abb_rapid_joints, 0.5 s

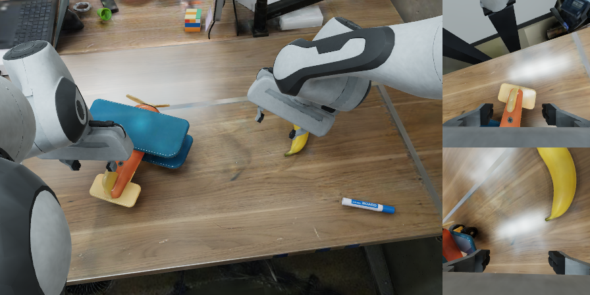R joints -35 27 39 -122 13 138 62, 554 -153 140, -10 42 -90, -42 -84 -35, 77. L joints -11 4 14 -135 -9 130 -110, 471 259 186, -15 -11 -98, 25 96 -15, 68. Camera 5 57 882, 56 -8 -82, -14 -99 0
T_ROB_R: MoveAbsJ [-34.6,27.0,39.5,-121.9,12.7,137.9,61.8], vmax, fine, tool0;
T_ROB_R: g_MoveTo 76.6;
T_ROB_L: MoveAbsJ [-11.1,4.2,13.6,-135.3,-9.0,130.0,-110.4], vmax, fine, tool0;
T_ROB_L: g_MoveTo 68.1;

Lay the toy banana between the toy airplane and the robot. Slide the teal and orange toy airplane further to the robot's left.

T_ROB_R: MoveAbsJ [-27.0,29.9,29.2,-113.9,-4.7,136.6,62.8], vmax, fine, tool0;
T_ROB_R: g_MoveTo 78.0;
T_ROB_L: MoveAbsJ [-12.7,0.0,12.3,-141.4,-0.9,140.6,-109.2], vmax, fine, tool0;
T_ROB_L: g_MoveTo 61.5;
